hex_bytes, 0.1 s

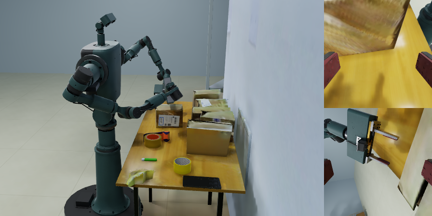R 38 641 2019, -3 45 89, 16 88 -44, 86. L 12 745 2145, -10 57 -82, -99 0 12, 72. Camera 850, 0 34 94, 100 0 0

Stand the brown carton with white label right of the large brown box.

7EA81D8277767CC8640008008008008008008002B3
